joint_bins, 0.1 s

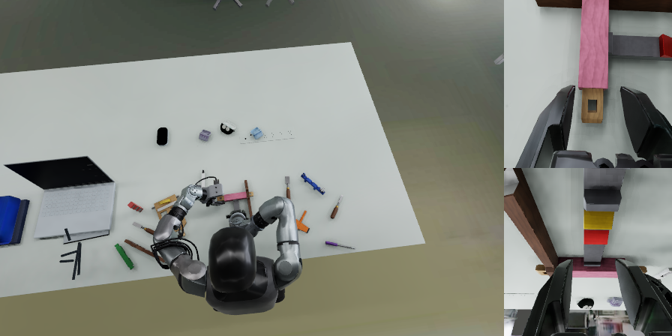R joints -104 -22 113 -24 -37 35 68, 245 13 47, 50 3 -87, -8 100 -1, 37. L joints -70 53 -68 24 -37 12 -57, 315 78 34, 2 -65 -76, -100 -7 3, 40. Camera 24 -35 1083, 38 -3 -93, -7 -100 0

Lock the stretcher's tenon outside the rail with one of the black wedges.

128 128 128 128 128 128 128 116 127 138 126 121 131 130 125 70
